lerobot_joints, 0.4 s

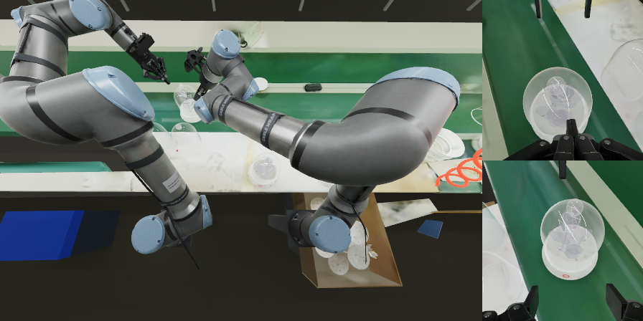R joints -44 -116 -88 -36 100 -17, 595 185 206, 22 48 -85, 91 -42 0, 76. L joints -66 -126 -57 -112 70 143, 665 353 212, -22 -48 -85, -91 42 0, 0. Camera 71 -1 755, 33 0 -94, 0 -100 1
{"right_j1.pos": -44.2, "right_j2.pos": -116.3, "right_j3.pos": -87.7, "right_j4.pos": -35.7, "right_j5.pos": 100.2, "right_j6.pos": -16.9, "right_grip.pos": 86, "left_j1.pos": -66.0, "left_j2.pos": -126.5, "left_j3.pos": -57.0, "left_j4.pos": -111.7, "left_j5.pos": 69.6, "left_j6.pos": 142.9, "left_grip.pos": 1}

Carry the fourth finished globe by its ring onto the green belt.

{"right_j1.pos": -45.1, "right_j2.pos": -108.3, "right_j3.pos": -91.4, "right_j4.pos": -40.6, "right_j5.pos": 101.9, "right_j6.pos": -19.8, "right_grip.pos": 86, "left_j1.pos": -66.7, "left_j2.pos": -118.4, "left_j3.pos": -62.7, "left_j4.pos": -113.0, "left_j5.pos": 68.3, "left_j6.pos": 140.0, "left_grip.pos": 0}
